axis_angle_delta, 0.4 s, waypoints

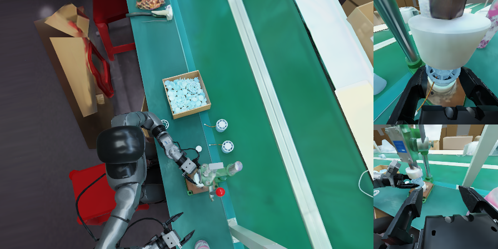R 169 -271 181, 88 41 -25, 41 -91 -6, 72. L 263 -110 86, 57 -76 -31, -81 -59 -3, 54. Camera 188 -177 1196, 6 28 -96, 98 -20 0

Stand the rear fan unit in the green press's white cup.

right rotation: 0.53 -0.48 0.70 0.1; gripper: 7.2
left position: 0.0 0.0 -0.1; rotation: 0.48 -0.78 -0.40 0.3; gripper: 4.3
